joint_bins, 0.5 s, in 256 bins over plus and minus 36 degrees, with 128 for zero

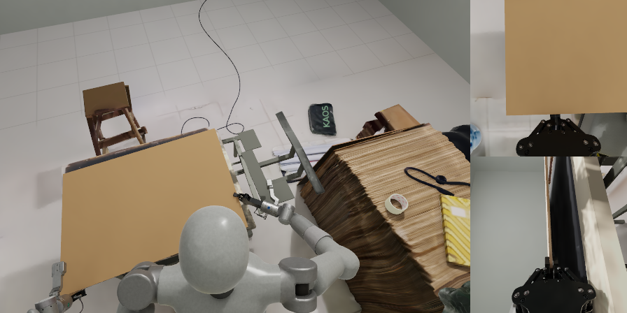R joints 29 41 -68 -68 119 29 40, 438 -55 51, 39 92 -5, 2 -6 -100, 5. L joints 60 19 -62 -98 -12 44 -50, 18 602 0, 32 11 -94, 34 -94 0, 0. Camera -98 -23 1304, 52 -2 -86, -1 -100 2

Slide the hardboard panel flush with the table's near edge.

128 128 128 128 128 128 128 0 138 123 120 119 125 128 122 54
